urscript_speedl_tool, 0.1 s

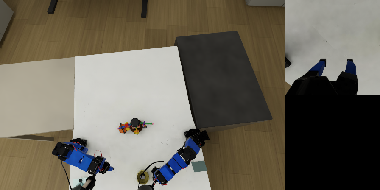R 69 863 -123, -2 100 -2, -71 -1 70, 7. L -186 801 -75, 3 100 -2, 86 -4 -51, 45. Camera 894, -1 94 33, 100 1 0

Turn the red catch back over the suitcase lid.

speedl(in_tool([-0.010, -0.002, 0.000, -0.01, 0.04, -0.66]), a=5) # right
rq_move(255) # right
speedl(in_tool([0.000, 0.000, 0.000, 0.00, 0.00, 0.00]), a=5) # left
rq_move(153) # left
